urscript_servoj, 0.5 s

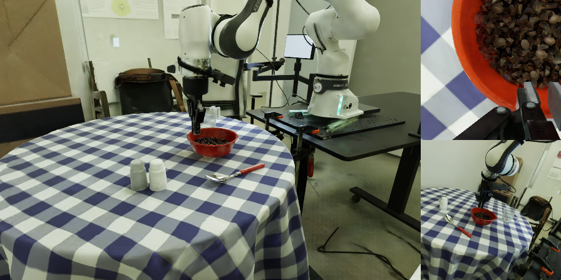R joints 14 29 -10 -120 7 149 6, 581 43 78, 0 0 -100, 9 100 0, 16. Camera 851 763 347, -38 -85 -37, -91 41 0
servoj([0.2475, 0.5024, -0.1689, -2.0997, 0.1206, 2.5985, 0.0982])
rq_move(207)

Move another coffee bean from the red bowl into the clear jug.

servoj([0.2379, 0.5482, -0.1537, -2.1204, 0.1385, 2.6712, 0.0857])
